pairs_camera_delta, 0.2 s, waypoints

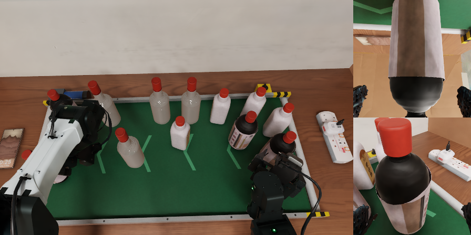R 301 127 675, 55 -53 65, 82 48 -30, 95. L -368 116 691, -74 40 54, 11 87 -49, 94. Camera 843, -2 -48 -88

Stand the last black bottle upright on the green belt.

R: position x=+15 y=+12 z=-39 rotation rx=+5.1 ry=-4.8 rz=+1.8 grip=+1 | L: position x=+8 y=-13 z=-26 rotation rx=+6.2 ry=+6.7 rz=-4.6 grip=+1
